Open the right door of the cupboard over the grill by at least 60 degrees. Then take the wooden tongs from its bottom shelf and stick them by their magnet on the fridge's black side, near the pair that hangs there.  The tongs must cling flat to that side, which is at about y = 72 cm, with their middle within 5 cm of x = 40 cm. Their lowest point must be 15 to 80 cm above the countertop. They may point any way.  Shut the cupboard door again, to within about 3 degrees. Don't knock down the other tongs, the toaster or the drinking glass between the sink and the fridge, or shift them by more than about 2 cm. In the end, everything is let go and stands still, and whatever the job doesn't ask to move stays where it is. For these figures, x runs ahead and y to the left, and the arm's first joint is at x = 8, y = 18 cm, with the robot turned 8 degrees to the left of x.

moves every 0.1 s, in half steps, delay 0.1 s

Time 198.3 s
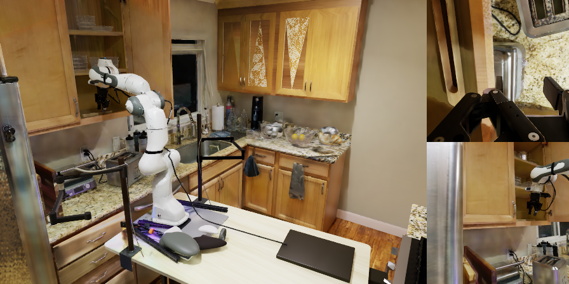C518 R306605739478597514576526440049e404577650

R418500600510500502500
R440498579506502501500
R457498564506502501500
R475496548
R490494535
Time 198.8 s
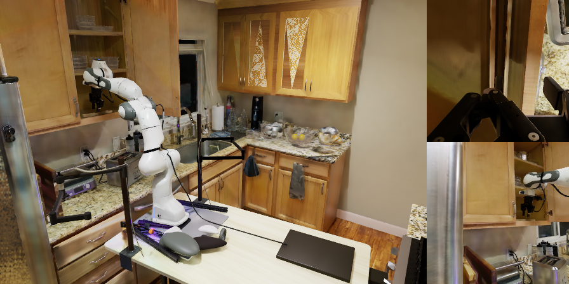C518 R294606749477596516577528443049e391586662

R500494526
R506494522
R507496520
R507500520
R506502518
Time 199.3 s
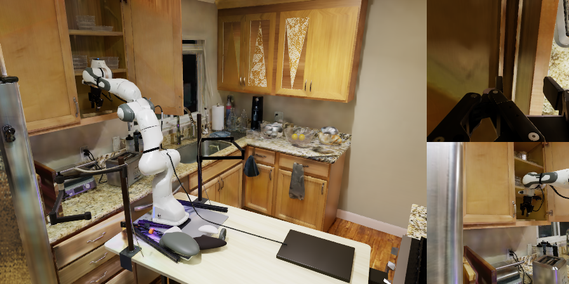C518 R294604751477596518577529443049e389588664

R503504512
R501502507
hold
hold
R499498497
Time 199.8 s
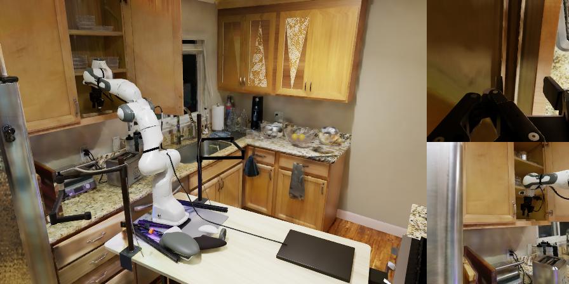C518 R294605753477596518576530442049e389589665

hold
hold
hold
hold
R493512506
